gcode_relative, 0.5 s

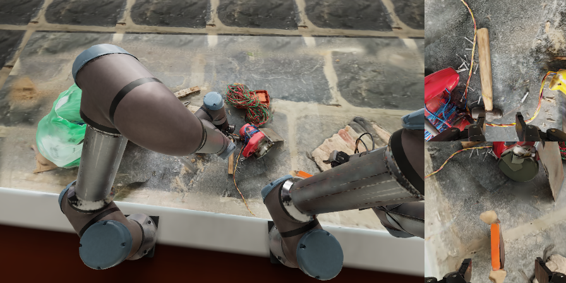R 283 -492 249, 6 16 -98, 92 -39 0, 80. L 487 -42 171, -1 -18 -98, 13 97 -18, 41. Camera 91 -6 1067, 36 2 -93, 4 -100 -1

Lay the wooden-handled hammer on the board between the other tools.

T1 G91 G1 X0.0 Y0.0 Z0.0 A0.0 B0.0 C0.0 S79.7
T2 G91 G1 X3.2 Y-13.4 Z-73.9 A-0.1 B0.0 C0.2 S41.7
